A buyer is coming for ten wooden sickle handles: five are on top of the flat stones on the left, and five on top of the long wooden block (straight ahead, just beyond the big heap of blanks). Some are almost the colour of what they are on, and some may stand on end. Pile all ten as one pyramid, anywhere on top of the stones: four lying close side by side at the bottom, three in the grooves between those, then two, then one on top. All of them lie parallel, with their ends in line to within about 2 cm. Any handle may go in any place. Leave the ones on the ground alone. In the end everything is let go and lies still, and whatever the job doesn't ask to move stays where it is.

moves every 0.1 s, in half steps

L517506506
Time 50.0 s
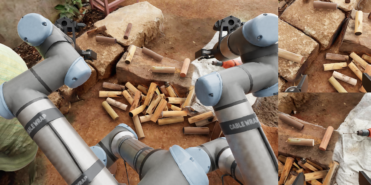C559 R579634369501587550600499499087 L446637371503588548600499496088

L534514514
L574530527498502500500
L608544541494502501500
L642560552488506504493
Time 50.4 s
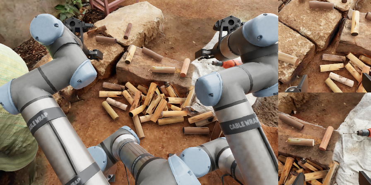C559 R579634369501587550600499499087 L453639374503588547600499495088

L667570561484508504493
L684576567478512505486
L695580570474514505486
L701580571473516508484
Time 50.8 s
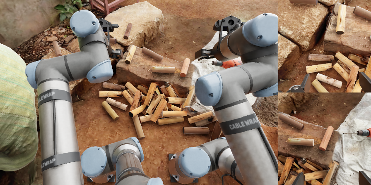C559 R579634369501587550600499499087 L474648382504592539600500491078

L703580573471516508486
L705580572471516508484
L705582572471518508487
L705582570469518508488
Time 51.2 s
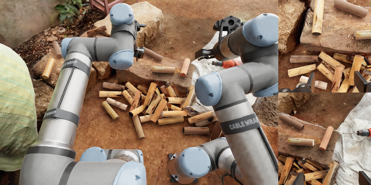C559 R579634369501587550600499499087 L498658391503596527599501484065

L705582570469518508490
L703584571469518508495
L703584571469518508500
L703584571469518508500
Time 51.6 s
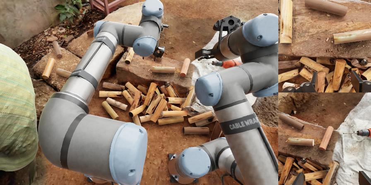C559 R579634369501587550600499499087 L522668400502599514597501476057

L703584571469518508500
L703584571469516508500
L703584571469516508500
L702584569471516508500
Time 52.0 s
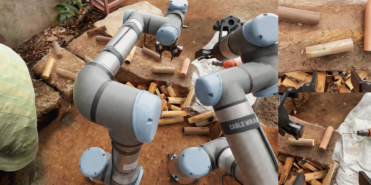C559 R579634369501587550600499499087 L546677409499600501595501469058

L702584569473514508500
L696584567479512507500
L690586564482510504500
L654584551488506504500
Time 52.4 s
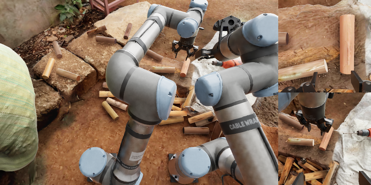C559 R579634369501587550600499499087 L570687417496600491593500464058

L620582537492504501500
L577562522
L546542512
L523524505
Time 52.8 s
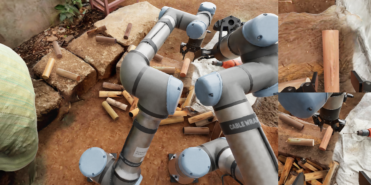C559 R579634369501587550600499499087 L581695421496599489593500463058

L512512502
L504506501
hold
hold
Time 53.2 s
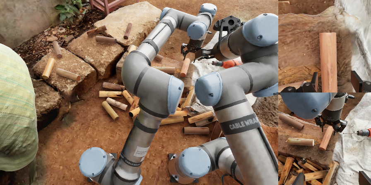C559 R579634369501587550600499499087 L583696421496599488593500463058

hold
L498498498
L498496498
L498496498
L498496498
L498496498
L498496500
L498496500
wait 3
L496514501
L492530501
L490550499500498502500
L488562500
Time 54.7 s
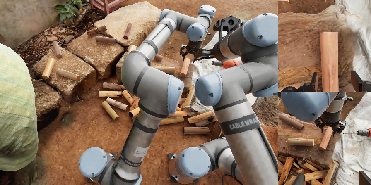C559 R579634369501587550600499499087 L582699421496599488593500463058

L490566497
L492566497
L494558497
L496550497
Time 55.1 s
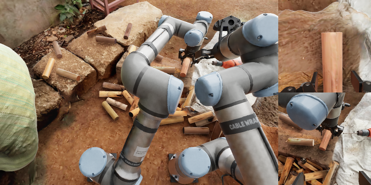C559 R579634369501587550600499499087 L581707420495599488593500464058

L496538497
L498530496
L498522498
L498516498
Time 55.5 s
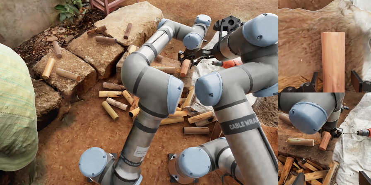C559 R579634369501587550600499499087 L580710420495599488593500464058

L498512500498500500460
L500508500498500500460
L500506500498500500460
L500506500
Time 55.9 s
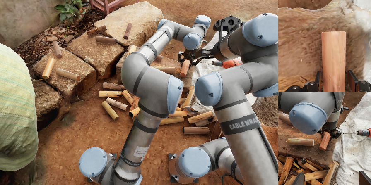C559 R579634369501587550600499499087 L580711420495599488593500464042

L500506500498500500460
L500506500498500500464
L500504502500500500464
L500504502500500500464
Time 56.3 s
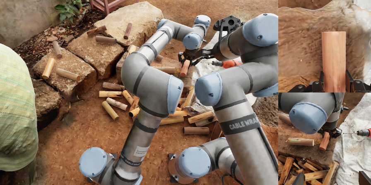C559 R579634369501587550600499499087 L580711420495599488593500464036

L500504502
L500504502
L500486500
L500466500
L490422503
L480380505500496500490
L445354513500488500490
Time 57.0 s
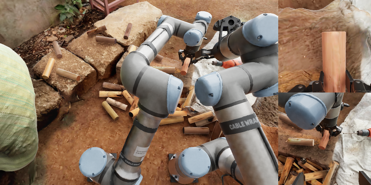C559 R579634369501587550600499499087 L579704420495599487593500464036

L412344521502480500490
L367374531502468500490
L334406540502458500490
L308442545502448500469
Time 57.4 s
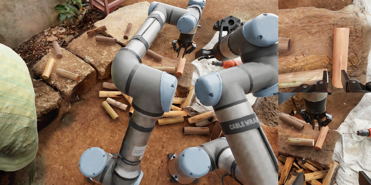C559 R579634369501587550600499499087 L565688424496599487597500475024

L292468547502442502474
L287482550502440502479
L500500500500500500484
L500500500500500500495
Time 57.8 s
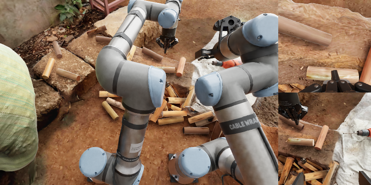C559 R579634369501587550600499499087 L546686429498599488600501494000

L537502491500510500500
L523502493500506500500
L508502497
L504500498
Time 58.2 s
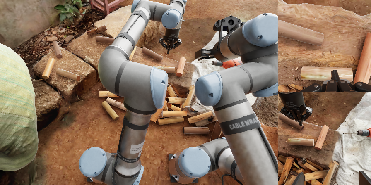C559 R579634369501587550600499499087 L549686428498599488600501490000

hold
hold
L518506496500502500514
L533510492500504500509
L571520485502516500540
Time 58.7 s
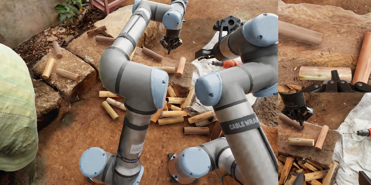C559 R579634369501587550600499499087 L551686427498599488599501489005

L602530481502528498540
L630540475504538498540
L646548471504546498540
L625554472504536498537
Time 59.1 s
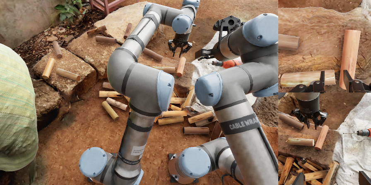C559 R579634369501587550600499499087 L565690424497599489597500476040

L602558475502526498523
L566546483502516500511
L541532489500508500507
L522518495
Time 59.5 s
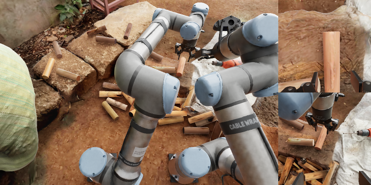C559 R579634369501587550600499499087 L574696422497599490595500468057

L512510496
L506504499
L504502499
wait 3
L498514500
L496524501
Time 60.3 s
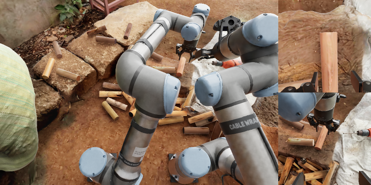C559 R579634369501587550600499499087 L575697422497599490594500467057

L494532501
L492538499
L492538499
L492536499
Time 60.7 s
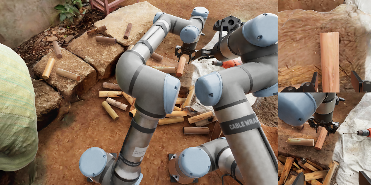C559 R579634369501587550600499499087 L575701422497599490594500467057

L494532499
L494530499
L494524501
L496522501
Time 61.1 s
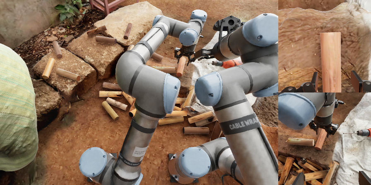C559 R579634369501587550600499499087 L575704421497599490594500467057

L496520501
L496520501
L496520499
L496518499
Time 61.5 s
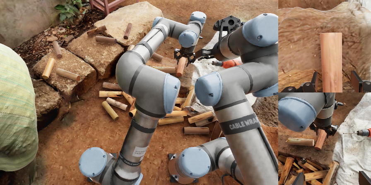C559 R579634369501587550600499499087 L574707421497599490594500467057

L496518499
L496516501
L496512501
L496512501
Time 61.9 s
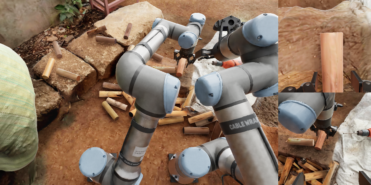C559 R579634369501587550600499499087 L574708421497599490594500467057

L498510500
L498510500
L498510500
L498510500
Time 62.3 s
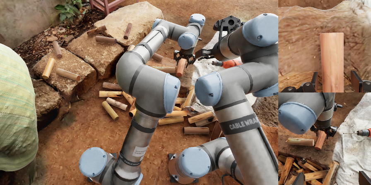C559 R579634369501587550600499499087 L574709421497599490594500467057

L498510498
L498510498
L498510498
L498510500
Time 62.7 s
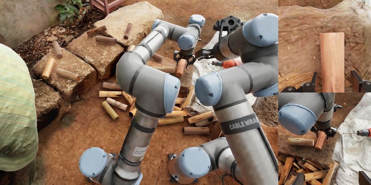C559 R579634369501587550600499499087 L574710421497599490594500467057

L498510500
L498510500
L498510500
L498508498
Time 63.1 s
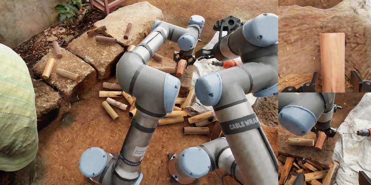C559 R579634369501587550600499499087 L574711421497599490594500467057

L498506498
L498504498
hold
hold
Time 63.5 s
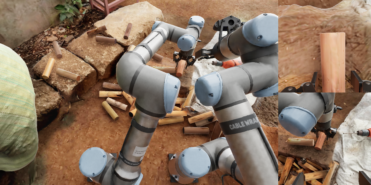C559 R579634369501587550600499499087 L574712421497599490594500467057

L498500500500498500460
L498500502500498500460
L498498502500500500460
hold
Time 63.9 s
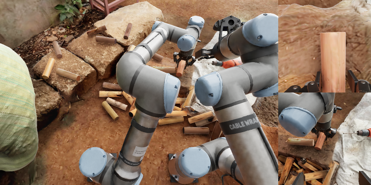C559 R579634369501587550600499499087 L574712421497599490595500467042

L498498502500500500460
L498498502500500500464
L500498502500500500464
L500498502500500500464
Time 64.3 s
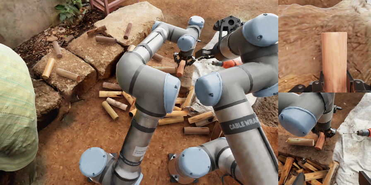C559 R579634369501587550600499499087 L574712421497599490595500467036

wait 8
L498482500
L498464498
L490424501
L482386504500496500490
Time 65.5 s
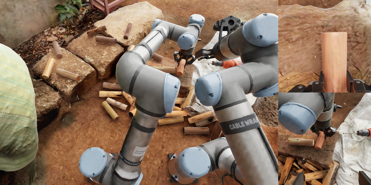C559 R579634369501587550600499499087 L574708421496599489595500467037

L449362513502490500490
L420350518502482500490
L377378528502470500490
L343406536502460500490
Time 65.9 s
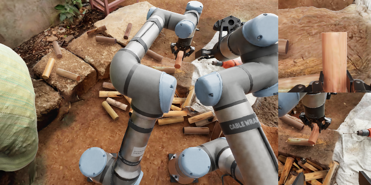C559 R579634369501587550600499499087 L565693424497599490597500474037

L318440544502450500490
L302466546500444500490
L294482547500442500490
L290490547500440500490
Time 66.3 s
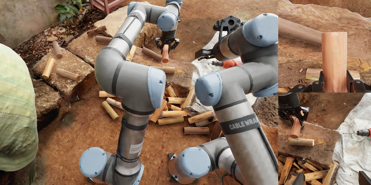C559 R579634369501587550600499499087 L542687429499599489600500496037

L290494547500440500490
L288496547502440502490
L289496549502438502490
L289496549502438502490
